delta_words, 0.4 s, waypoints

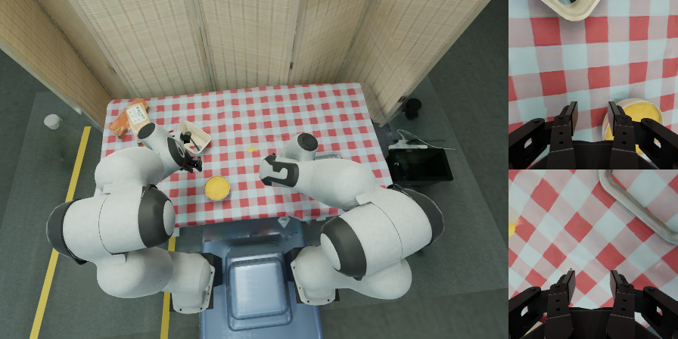R 98 1031 407, -20 98 7, 72 20 -66, 40. L -264 1037 423, 27 96 -2, 96 -27 4, 35. Camera 1141, 0 93 38, 100 0 0

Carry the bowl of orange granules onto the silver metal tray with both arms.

R left 60 down 1 near 5 tipaway 4 ccw 10 tipleft 2 open 1 L right 14 up 6 near 43 tipaway 1 cw 8 tipright 5
